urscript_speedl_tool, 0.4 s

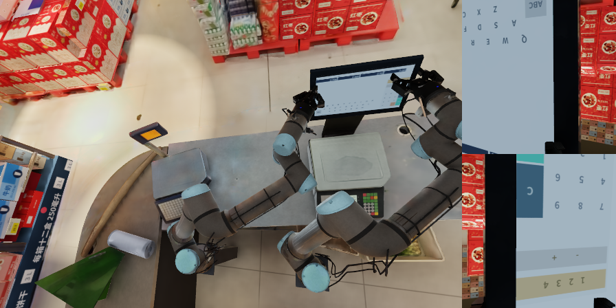R 468 839 597, -27 23 93, -96 -10 -26, 88. L 147 838 572, 47 20 86, -88 16 44, 0. Camera 1398, -22 91 35, 97 24 0

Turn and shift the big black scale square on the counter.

speedl(in_tool([0.002, -0.001, -0.002, 0.00, 0.00, 0.00]), a=5) # right
rq_move(1) # right
speedl(in_tool([0.002, -0.001, 0.000, 0.00, 0.00, 0.00]), a=5) # left
rq_move(255) # left
